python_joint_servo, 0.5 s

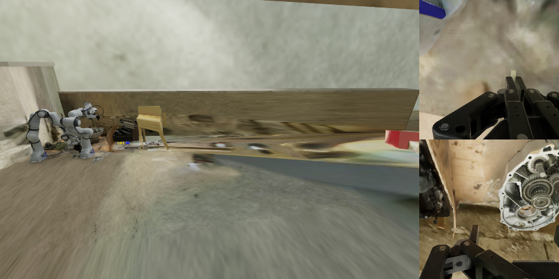R joints -3 -63 -8 -160 -4 127 -8, 352 -363 418, 51 -1 -86, 1 100 -1, 88. L joints -66 19 -9 -149 9 178 -85, 95 -159 19, 0 -19 -98, 0 98 -19, 6. Camera -2819 -1555 1229, 92 -17 -36, -19 -98 0
right.servo_j([-0.050, -1.108, -0.143, -2.787, -0.065, 2.217, -0.138])
right.gripper.move(0.088)
left.servo_j([-1.153, 0.331, -0.162, -2.606, 0.162, 3.112, -1.479])
left.gripper.move(0.006)

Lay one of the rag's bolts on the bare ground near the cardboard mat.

left.servo_j([-1.150, 0.327, -0.164, -2.611, 0.161, 3.108, -1.477])
left.gripper.move(0.002)
